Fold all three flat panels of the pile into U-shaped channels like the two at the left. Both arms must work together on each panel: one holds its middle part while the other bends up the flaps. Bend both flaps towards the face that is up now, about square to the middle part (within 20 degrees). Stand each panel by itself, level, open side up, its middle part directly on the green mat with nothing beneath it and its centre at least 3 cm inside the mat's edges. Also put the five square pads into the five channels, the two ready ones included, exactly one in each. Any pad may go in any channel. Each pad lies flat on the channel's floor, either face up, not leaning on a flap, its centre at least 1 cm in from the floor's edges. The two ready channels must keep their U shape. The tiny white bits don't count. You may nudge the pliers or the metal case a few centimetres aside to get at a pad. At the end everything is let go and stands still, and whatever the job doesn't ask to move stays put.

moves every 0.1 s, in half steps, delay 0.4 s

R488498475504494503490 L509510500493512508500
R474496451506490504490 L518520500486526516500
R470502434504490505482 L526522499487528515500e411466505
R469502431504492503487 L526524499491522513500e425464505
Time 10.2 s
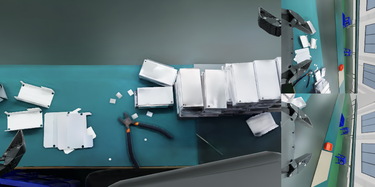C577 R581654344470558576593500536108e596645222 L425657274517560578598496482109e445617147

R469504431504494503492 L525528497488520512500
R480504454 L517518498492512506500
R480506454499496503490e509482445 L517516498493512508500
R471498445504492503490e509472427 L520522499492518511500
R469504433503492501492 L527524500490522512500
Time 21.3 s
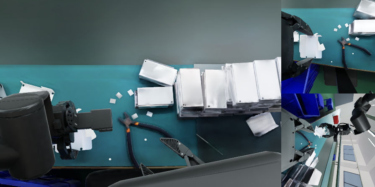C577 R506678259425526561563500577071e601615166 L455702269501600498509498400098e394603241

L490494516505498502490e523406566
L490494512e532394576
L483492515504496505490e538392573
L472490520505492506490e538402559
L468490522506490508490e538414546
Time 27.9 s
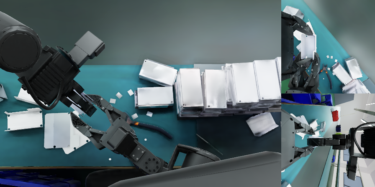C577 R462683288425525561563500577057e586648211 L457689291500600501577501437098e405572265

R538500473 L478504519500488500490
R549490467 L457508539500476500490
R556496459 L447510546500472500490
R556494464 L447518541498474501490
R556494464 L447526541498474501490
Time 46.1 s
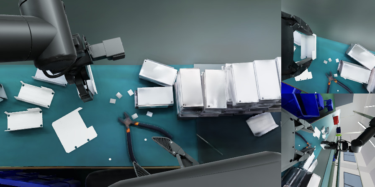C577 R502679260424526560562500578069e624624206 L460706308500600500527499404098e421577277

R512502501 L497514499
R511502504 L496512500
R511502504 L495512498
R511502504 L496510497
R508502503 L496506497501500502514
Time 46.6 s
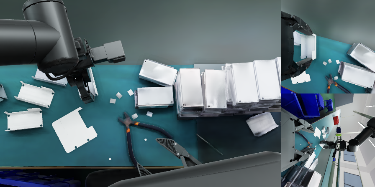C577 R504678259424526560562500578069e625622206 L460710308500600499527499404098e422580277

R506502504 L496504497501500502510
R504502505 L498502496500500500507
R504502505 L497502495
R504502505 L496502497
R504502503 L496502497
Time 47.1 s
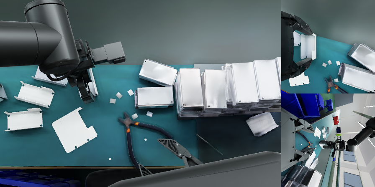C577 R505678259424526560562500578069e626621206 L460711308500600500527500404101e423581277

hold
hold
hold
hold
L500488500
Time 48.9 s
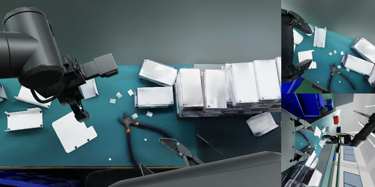C577 R505679259425526561563500578069e626621206 L456702292500600500539501408107e412575270

L495510462497494499500
L496508469499494498500
L498506477
L497504479498496501500
L497504486
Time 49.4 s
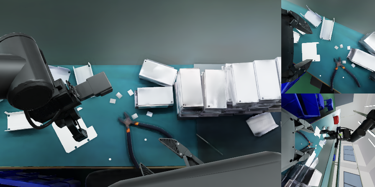C577 R505679259425526561563500578069e626621206 L454704281500600500546500411107e406578265

L498504487
L498502487500498500500
L499502489
L499502489499496498500
L499502489
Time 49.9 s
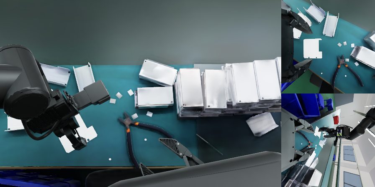C577 R505679259425526561563500578069e626621206 L453705276500600500549500413107e403580263

L499502494
hold
hold
hold
L500504500
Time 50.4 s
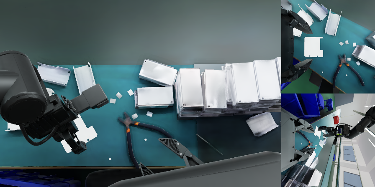C577 R505679259425526561563500578069e626621206 L453705273500600500551500414107e402581262

L500508500
L498512501
L499512503
L500510500
L500510500
L501512502
L501512502
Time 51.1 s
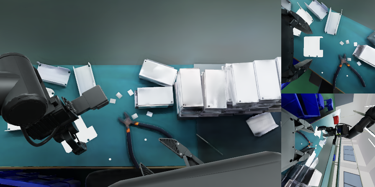C577 R505679259425526561563500578069e626621206 L453707273500600500551499414107e402582262

L500510500
L500510500
L500512500
L501512502
L500510500
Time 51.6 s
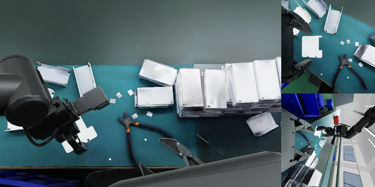C577 R505679259425526561563500578069e626621206 L453710273500600500551500414107e403583262

L501508502
L500508500
L501506502
L500506500
L501504502
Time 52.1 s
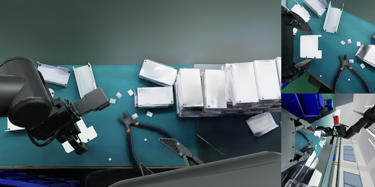C577 R505679259425526561563500578069e626621206 L453712273500600500551499414107e404585263

hold
L501502502
hold
L501502502
L500500500
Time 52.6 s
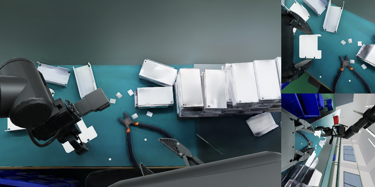C577 R505679259425526561563500578069e626621206 L453714273500600500551499414107e404585263

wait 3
L500496500500500500495
L500490500500500500495
L500488500500500500491
L498490501500500500493
L498494501500500500486
L500496500500500500489
L499498498500500500491
L499498498500500500491
L500498500500500500491
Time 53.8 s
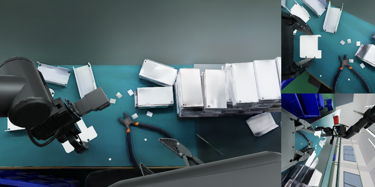C577 R505679259425526561563500578069e626621206 L453712273501600500551499414099e404585263

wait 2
L500488500
L500476500501500502490
R480512510 L500452504
R459526520 L503434505
R463518520 L502450508
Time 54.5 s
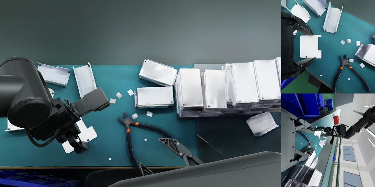C577 R505679259425526561563500578069e625622206 L453711273501600499551499414098e403584262

R460516524 L507470523502492499490
R448524530 L509476533500482500490
R438524537 L509476547503480501490
R457516525 L505484533503488501490
R458512527 L507484532502488499490
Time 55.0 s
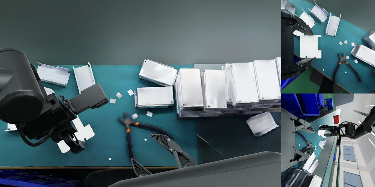C577 R499683262425526561563500578069e620627205 L453701273500600499552499415098e401578261

R447516532 L509480538500482500490
R436512542 L510476548503480501490
R456508528 L508484534503488501490
R457504530e455524504 L507484532502488499490
R447510537e445528507 L509480536502482499490
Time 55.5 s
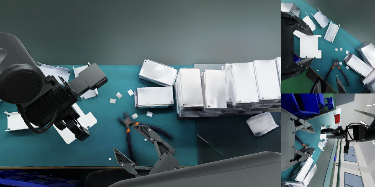C577 R488688269425527561563500578069e610636206 L455696280500600498564499423098e402575262

R440504549 L509478547504480500490
R458502536 L508484534502488499490
R458498536 L504494518
R452502539 L503498505
R449496542
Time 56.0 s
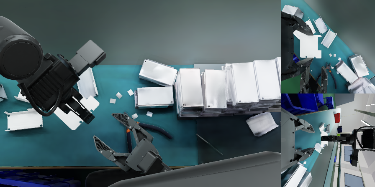C577 R474691278425526560563500578069e597643209 L457691288499600499575500434098e405573264

R459498535
R476498523
R490494512
R497492504
R496480502e510500515
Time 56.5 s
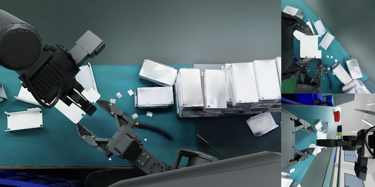C577 R463692286425526561563500578069e586648214 L457689291500600500578500437098e406572265

R498474501e512498516
R496478500
R496482500501500502495
R496480502501500502495
R496480500
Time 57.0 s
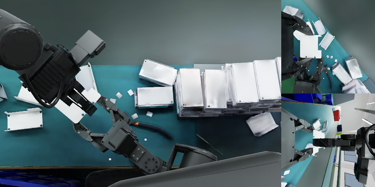C577 R462690289425526561563500577069e585648216 L458689291500600500577500437098e406572265

R496480500
R496484500
R497486499501500502491e506500513
R499488498500500500491e507498514
R497488499500498500493
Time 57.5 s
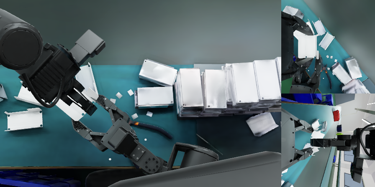C577 R462687289425526561563500577066e586648217 L458689292500600500578500437098e406572265

R496490502500500500485
R496496502500500500487
R498496501500500500490
R496496500
R496496500
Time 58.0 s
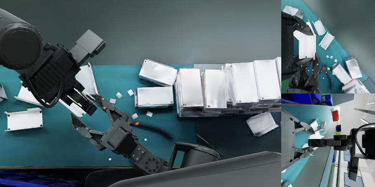C577 R462684288425526561564500577056e587648218 L458689292500600500578500437098e406572265

R497496499
R497496499501500502506
R497498499
hold
hold
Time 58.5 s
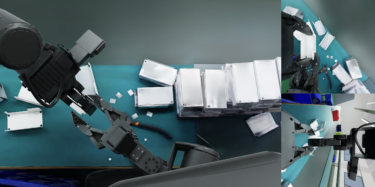C577 R462684289426527562564500577049e587648218 L457689292500600500577500437098e406572265

hold
hold
R504498494500500500520
R510498488500500500520
R535502472500500500517
R558510459499500498508
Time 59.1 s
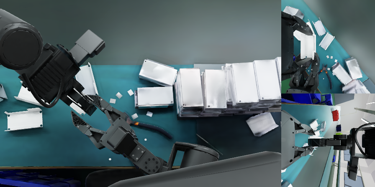C577 R462684289426526562564500577049e588648218 L457689292500600500577500437098e406572265

R562512450
R540508467
R540504467 L509512478500504500490
R553494463 L520524455500506500490
R557500457 L520528446498508501490
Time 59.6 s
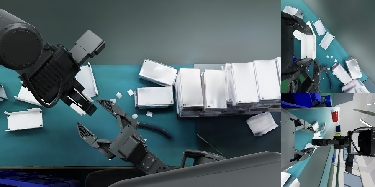C577 R468683283425525561563500577069e594645215 L458689292500600500578500437098e406572265

R553500459 L517536447498508501490
R556498459 L518544449500508500490
R558500459 L519548442498508501490
R560500460 L511560463
R559500462 L502568486
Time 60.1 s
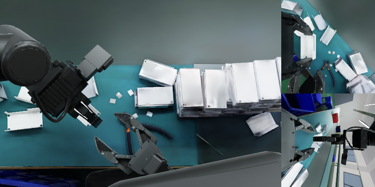C577 R479681274425525561563500577070e606639211 L462693284500600500575500434098e406575266

R555502467 L494566496
R540502476e526472485 L496546495
R534504483e520476486 L496520495500500500514
R536504487 L497506499500500500510
R535506490 L496502500500500500508
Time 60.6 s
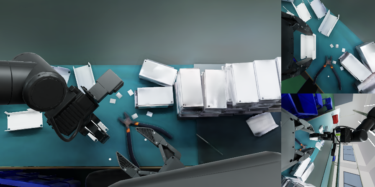C577 R493679265425525561563501577070e617631208 L465707277500600500572500430098e409584267

R530504492 L497502499
R524504495 L496502500
R520504495 L496502500
R518504496
R516504497
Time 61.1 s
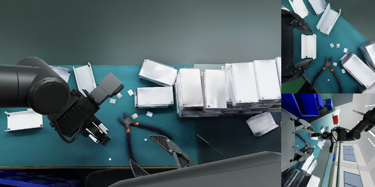C577 R500679261425526561563501577070e623625206 L465711276500600500572500430107e410587268

R516504497
R516504497
R516504497
R513504498
R509506500
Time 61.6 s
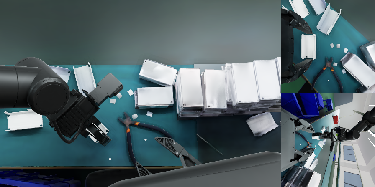C577 R503678260425526561563501577070e625623207 L465711276500600500572500430108e410587268

R505504502
R505504502
R505504502
R505506502
R504504500
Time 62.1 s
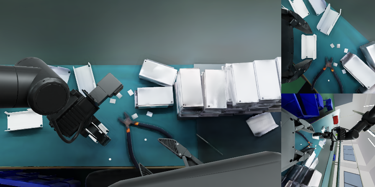C577 R505678259425526561563501577070e626622207 L464711276500600500572500430108e410587268

R504502500
hold
hold
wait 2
R518494496 L500488500
R539486492 L500476500
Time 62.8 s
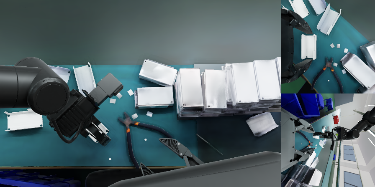C577 R506679259425526561563500577070e627620207 L464711276500600500572500430108e409587267

R555480489 L500460500
R564476489 L504448503
R549484492 L504458505
R548484494 L522466523500514500484
R558478496 L539466534500526500484
R548484494 L537472540504522500487
R549484496 L534480537503522501478
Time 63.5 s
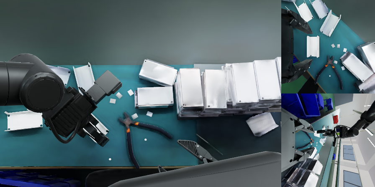C577 R517674257425526561564500577070e633611211 L464704276500600500572500431108e408583267

R560478500 L541484538500528500482
R548486499 L537486535502522499487
R548488499 L534492534503522501479
R561480502 L541494538501528502483
R552488501 L536494534502524499487
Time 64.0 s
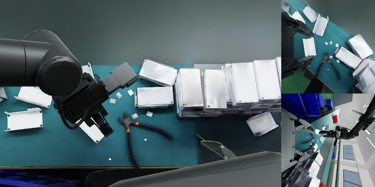C577 R531669257425525562564501577070e639600217 L472698282500600499557499418084e416578273

R548490503 L534498533502522499479
R551486504 L533502531500522500482
R550488502 L537500531500522500488
R529494499 L519500517501512502500
R522496500 L516500514503510501482
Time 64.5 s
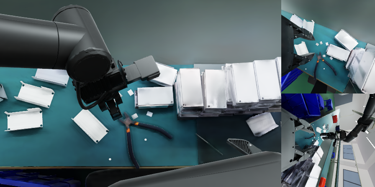C577 R544665258425525561564500577070e642589225 L481697291500600500538500408058e427576279

R525494501 L517502516500512500483e511514504
R525496501 L518502514500512500487e511516504
R520496499 L520502508499508498495
R515496499 L515500508500506500500
R513498498 L511500508500506500500
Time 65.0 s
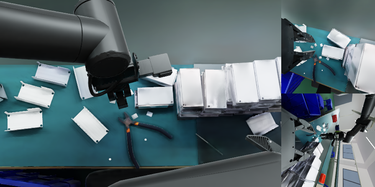C577 R553662259425525562564500577070e643583229 L486698296499600500525500403035e435576282

R513498498 L512500505
R511498499 L510500506500504500500e500516500
R511498499 L508502507502506499500e497520499
R511498499 L512502501
R508500498 L507500501500502500500
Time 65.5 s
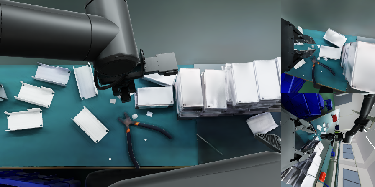C577 R557661260425526562564500577070e643580232 L489699299499600499518499402027e438578283

R503500496 L505498502
L504498500
hold
hold
hold
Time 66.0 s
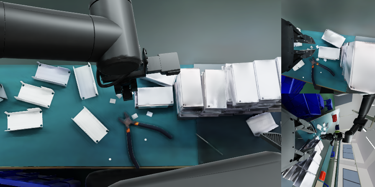C577 R559660260425526561564500577070e643579233 L491699300500600500515500401027e438580283

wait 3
L500504500
L500508500
L500510500
L498512501
L498514501e494522496
L497514499e491526495
L501512497
L500510500
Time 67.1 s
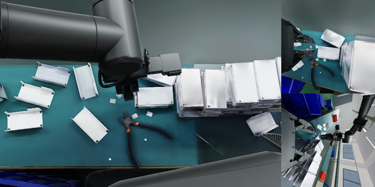C577 R560660260425526561564500577070e643579233 L491700300500600500515500401027e439581283

L498510501
L500512500
L500512500
L499512498e493522495
L497512499e490524494
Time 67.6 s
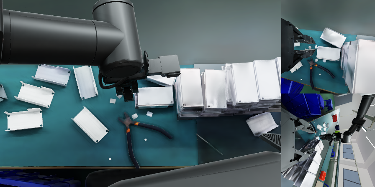C577 R560660260425526561564500577070e643579233 L491703300499600500515500401027e438585282

L500510496
L500508500
L499506503
L498506501
L500504500
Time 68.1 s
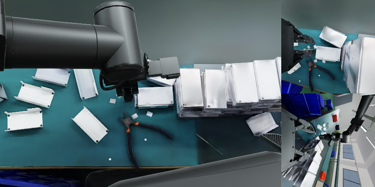C577 R560660260425526561564500577070e643579233 L491705300499600500515500401027e438588282

L500504500
L500504500e493516495
L500504500e490518494
L501504497
hold
L497502499
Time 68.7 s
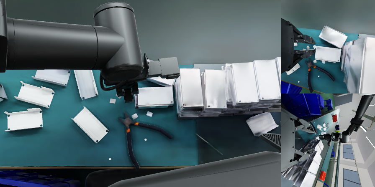C577 R560660260425526561564500577070e643579233 L491707300499600500515501401027e438590281

L497504499
L497504499
L500500500
hold
hold
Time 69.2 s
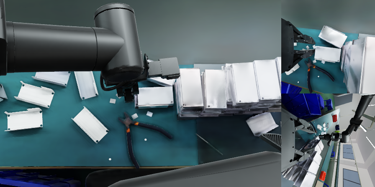C577 R560660260425526561564500577070e643579233 L491707300500600500515500401027e437591281

hold
L500500500500500500480
L500500500500500500480
L500500500500500500487
L500500500500500500489
L500500500500500500489
L500500500500500500489
L500488500
L500476500
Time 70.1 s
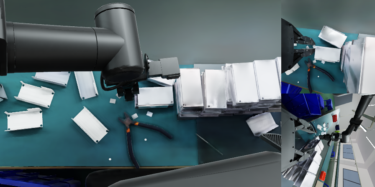C577 R560660260425526561564500577070e643579233 L492707300500600500515500401018e437592281

L502446504
L503422505
L476440519501496497490
L448468525501494497490
L432484524503492501490
